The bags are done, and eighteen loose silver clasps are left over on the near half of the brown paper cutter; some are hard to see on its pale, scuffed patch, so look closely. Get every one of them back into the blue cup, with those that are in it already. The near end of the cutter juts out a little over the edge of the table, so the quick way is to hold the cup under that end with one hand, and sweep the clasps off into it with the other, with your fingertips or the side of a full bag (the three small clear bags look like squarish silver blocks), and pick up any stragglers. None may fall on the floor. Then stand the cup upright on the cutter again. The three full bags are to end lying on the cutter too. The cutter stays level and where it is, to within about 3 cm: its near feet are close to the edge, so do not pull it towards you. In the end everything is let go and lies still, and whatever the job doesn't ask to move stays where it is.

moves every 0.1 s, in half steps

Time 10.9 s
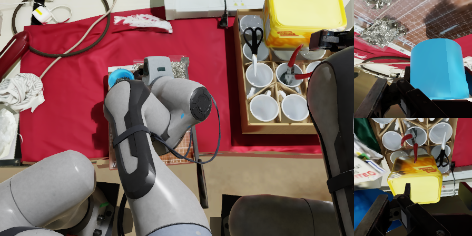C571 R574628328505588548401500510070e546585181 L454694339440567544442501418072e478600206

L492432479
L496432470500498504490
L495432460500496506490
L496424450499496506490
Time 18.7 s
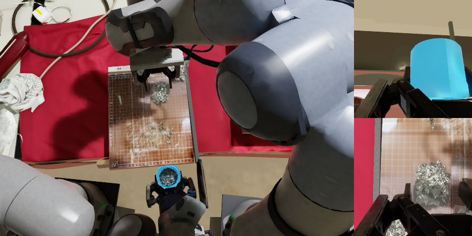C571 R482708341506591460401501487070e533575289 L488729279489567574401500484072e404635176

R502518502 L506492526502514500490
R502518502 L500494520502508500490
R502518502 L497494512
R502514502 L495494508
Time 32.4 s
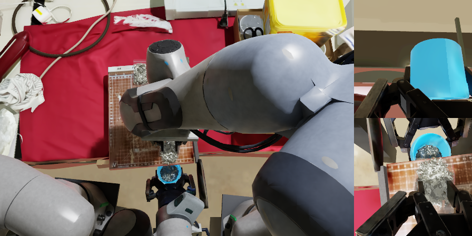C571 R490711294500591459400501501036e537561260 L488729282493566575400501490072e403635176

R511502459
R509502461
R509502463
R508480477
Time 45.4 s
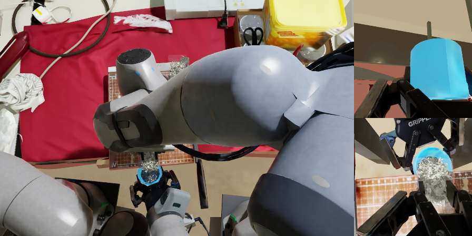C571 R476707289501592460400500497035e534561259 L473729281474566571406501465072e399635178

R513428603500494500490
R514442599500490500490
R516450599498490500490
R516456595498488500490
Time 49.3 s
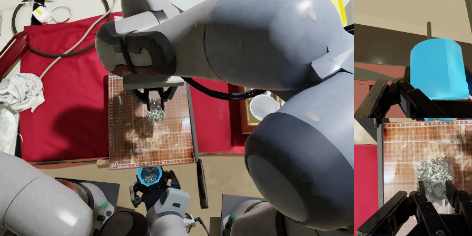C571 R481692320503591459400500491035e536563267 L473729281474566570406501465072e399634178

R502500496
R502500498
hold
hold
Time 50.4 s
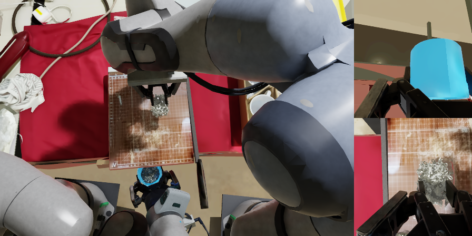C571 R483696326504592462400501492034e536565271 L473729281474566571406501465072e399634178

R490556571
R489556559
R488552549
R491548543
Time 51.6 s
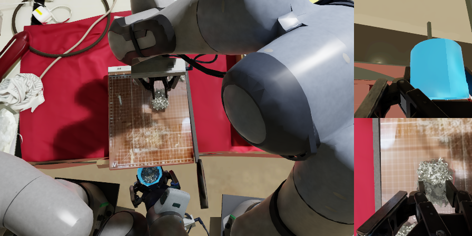C571 R483708335504592460400501492034e534572284 L473729281474566571406501465072e399634178

R496528520
R496522518
R496520518
R496518518
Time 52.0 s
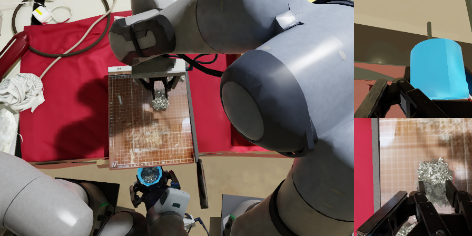C571 R482709335504592460400501492034e533573286 L473729281474566571406501465072e399634178

R495518516
R497514512
R497510506
hold
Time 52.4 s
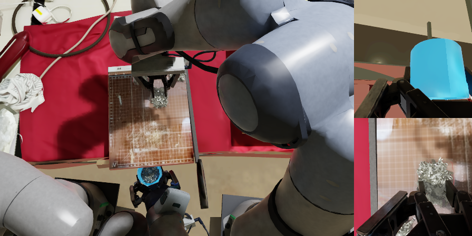C571 R482711337503592460400500492034e533575288 L473729281474566571406501465072e399634178

hold
hold
hold
hold
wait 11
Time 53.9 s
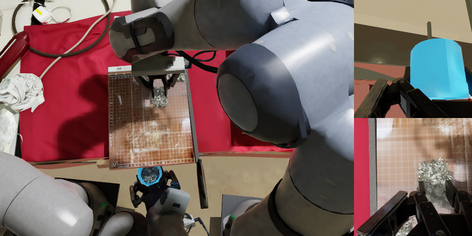C571 R482711337503592460400500492034e533575288 L473729281474566571406501465072e399634178

R502500496500500500527 L506498475
R502500496500500500527 L512496453
R502500496500500500527 L514476433498494500490
R502500498500500500520 L516460420498490502490
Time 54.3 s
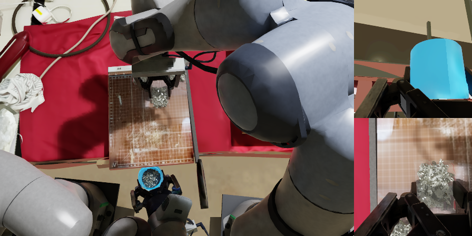C571 R482712336504591459400500492058e533575288 L474726276473565571407501464072e397632179

R499466510502500500507 L511426433498488502490
R500430520 L504398450498488500490
R512394529 L497382458496488498490
R529362534 L489372461496490498490
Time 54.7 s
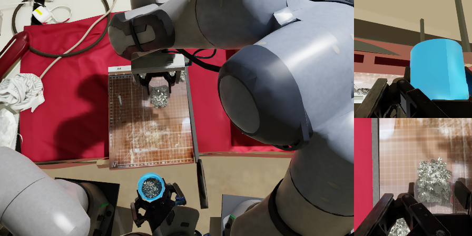C571 R482707339504591460400501492061e534574287 L475710269468565569409500458072e392626182

R555370532 L485382465498492498490
R574390526 L487396465498494498490
R586414519 L491408469500494498490
R567444511 L498434476
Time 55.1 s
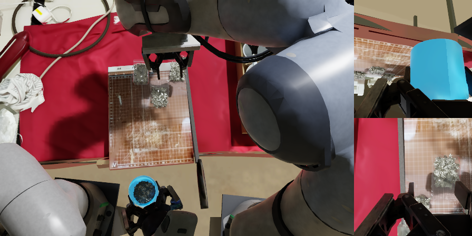C571 R492693344504592461400501492061e538569280 L472694265465566566411499454072e385621187

R571456504 L501432492502494498490
R574458502 L500426504502492498490
R587454503 L499412510502490496490
R574454502 L505424508502492496490
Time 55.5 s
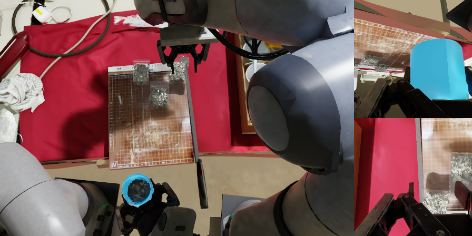C571 R502690347503592460400500492061e541567279 L469685265461566564414498449072e384618188

R579450504 L504426524501490494490
R581448503 L501426540504488496490
R589446505 L498420554504486496490e536536469
R574452500 L502430548504490498490e536532469
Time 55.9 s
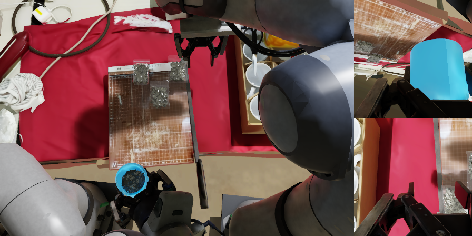C571 R512687349503592460400500492061e543566277 L467678270457566561417499444072e385616187

R550460496 L500436554502488498490
R523470490 L501440560502486498490
R509476487 L498438572502484498490
R503478486 L505446560504490498490
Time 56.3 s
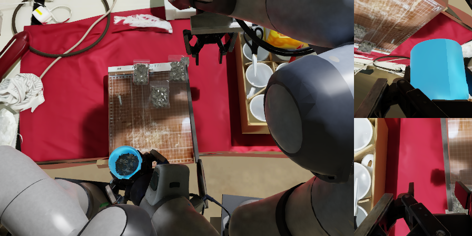C571 R518685350503592460400500492061e544565275 L463671279450566556424498435072e394614184

R503476488 L508450568504490496490
R503476488 L506450574504490498490e587518463
R503478490 L503448586506488498490e602512466
R501482492 L505456566504492498490
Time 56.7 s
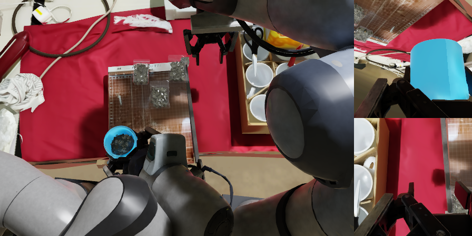C571 R518682349504592460400500492061e545565274 L461666290446566552430499428072e405613180

R501490494 L506466570502492498490
L506474576502492498490
R502504500 L507478584502492498490
R502506502 L505490590500490500490
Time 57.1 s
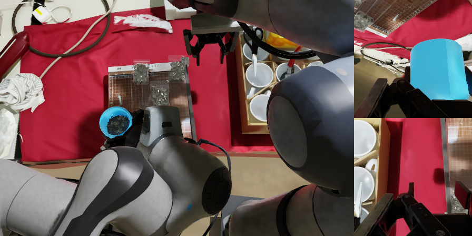C571 R518681348504592460400501492061e544564272 L458665301443566549435501424072e418611178

R500506504 L506502594500490500490
R499504506 L507508588498492500490
R497504506 L511522583498496502490
R497504506 L513532581500498502490e631472533
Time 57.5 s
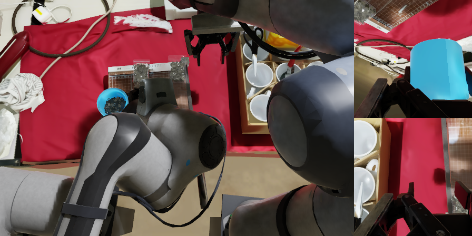C571 R519681348504592460400501492061e545564272 L455668313440567544441500419072e436606181

R497504506 L518534571e615482533
R497504506 L520542569500500502490
R497504506 L522552568
R497504506 L527546558
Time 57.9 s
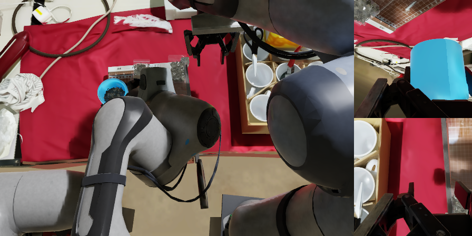C571 R519681347504592460400501492061e544564272 L452675323437564544441498419072e450601187

R497502506 L529556556
R497502506 L531562556501500492490
R499500506 L536546545501500492490
R499500506 L534552543501498492490
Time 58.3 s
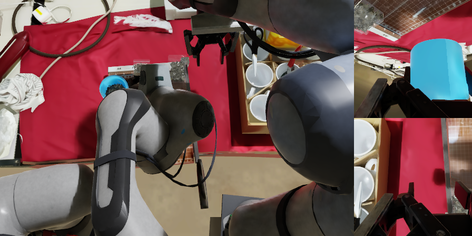C571 R518682348504592460400501492061e544564273 L451684329437565544441497419072e462598194

L536556543501498492490
L536564541503498492490e586516551
L533566539503498494490e585522551
L531548532503498494490
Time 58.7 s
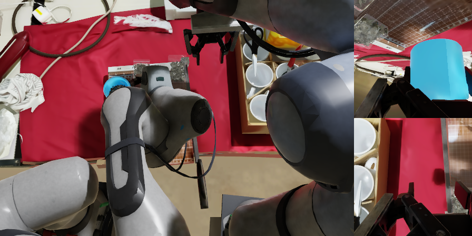C571 R518682348504592460400500492061e544564273 L451693332438565543441497419072e470597200

L530540528504498496490
L532538523503498494490
L534532519503498494490
L532530519503498494490
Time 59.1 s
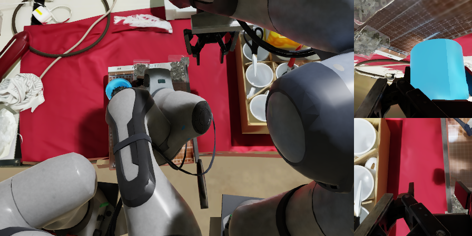C571 R518682348504592460400500492061e544564273 L452699333437565543442497419072e475598204

L530528518503498492490
L530522518503498492490
L528520518503498492490e527524510
L527520516503498494490e527526508
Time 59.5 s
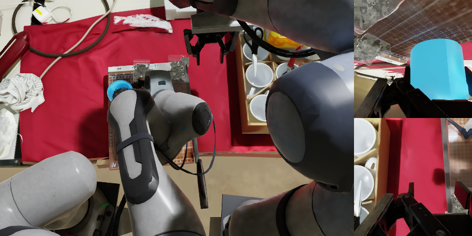C571 R518682348504592460400500492061e544564273 L452701333437565543442498419072e477599205

L528520518503500494490
L526520520
L524520520
L524518520
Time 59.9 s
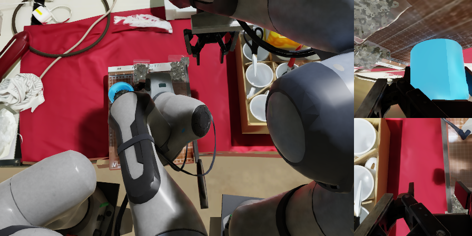C571 R518682348504592460400500492061e544564273 L452704333438565543441498419072e478599206

L524514520504498496490
L524510520504498496490
L526506520504498496490
L524506520503498494490
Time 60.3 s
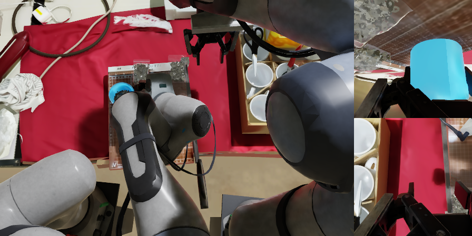C571 R518682348504592460400500492061e544564273 L452705333438565543442497419072e480600207

L524504518503498494490
L522504518504498496490
L519502516
L511500515
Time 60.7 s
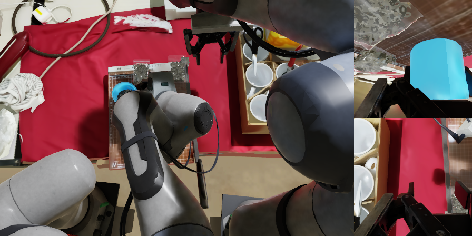C571 R518682348504592460400500492061e544564273 L455706334439567542443499418072e481600208

L505498512
L503498510
L503496508
L500496506
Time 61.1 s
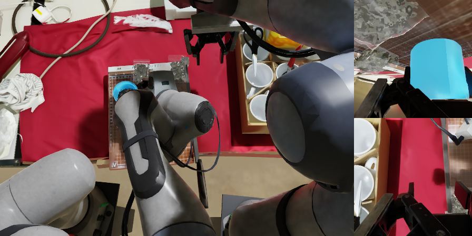C571 R518682348504592460400500492061e544564273 L455706335439567543443500418072e481600208

L500496506502502502517
L500496504500502502517
L500496504500502502517
L498496504500502502512
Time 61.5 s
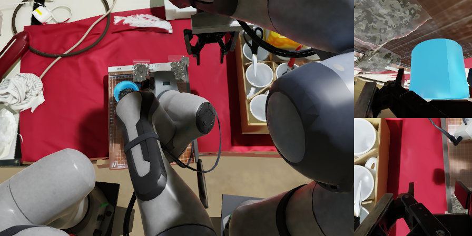C571 R518682348504592460400500492061e544564273 L456706335439566543443501418088e482602208

L496496502
L494496502
L494498500
L496498500
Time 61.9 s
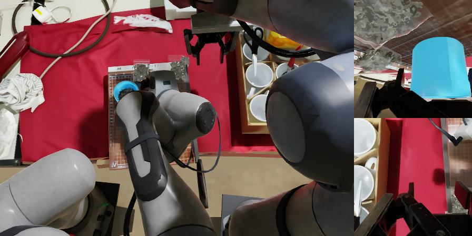C571 R518682348504592460400500492061e544564273 L456706336439566544442500418088e482602207

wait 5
L511482487
L524464478
L541442466
L555428459
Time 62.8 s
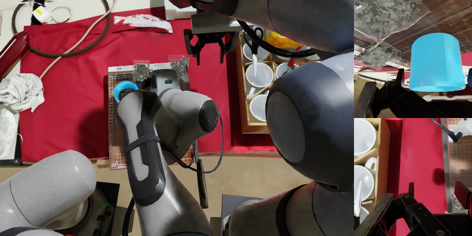C571 R518682348504592460400500492061e544564273 L458702334439567542443500418088e478602204

L561418457
L559414457502504504500
L538434473502502506500
L519456486502502506500
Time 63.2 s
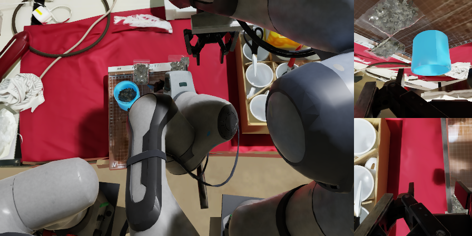C571 R518682348504592460400500492061e544564273 L467693328441569543442501419088e469601196

L500474498503500508500
L492484503503498508500e500508496
L490486501503498508500
L492486503503498508500
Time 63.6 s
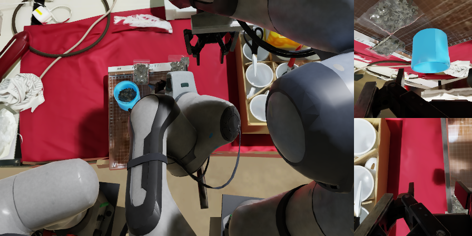C571 R518682348504592460400500492061e544564273 L467691327440568543442501419088e468602195

L494488502502500506500
L498490502
L500494500
hold
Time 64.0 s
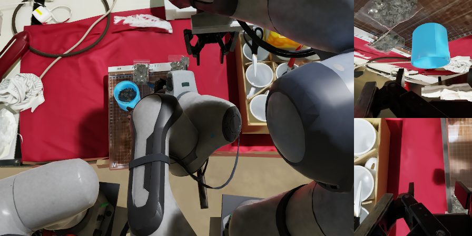C571 R518682348504592460400500492061e544564273 L467690328439566544442500419088e468602195

hold
hold
hold
hold
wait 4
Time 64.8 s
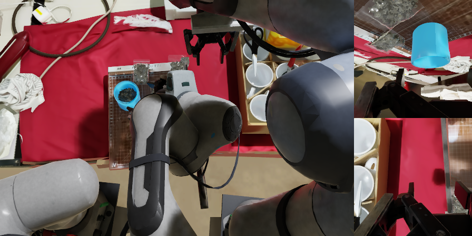C571 R518682348504592460400500492061e544564273 L467690328439566544442501419088e468602195

hold
hold
hold
hold
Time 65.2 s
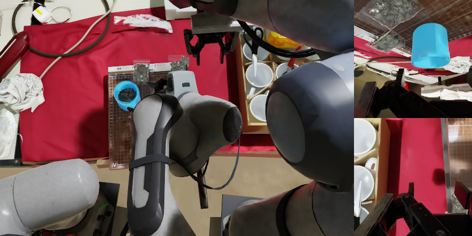C571 R518682348504592460400500492061e544564273 L467690328439566544442501419088e468602195

hold
hold
hold
hold
